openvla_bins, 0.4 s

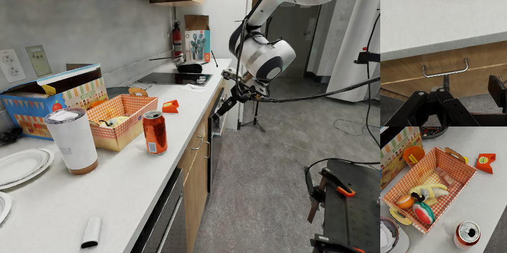R 110 -45 808, -60 61 52, 40 -33 85, 53. Camera 547, -3 -88 -47

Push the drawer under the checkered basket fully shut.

128 128 128 128 128 128 153
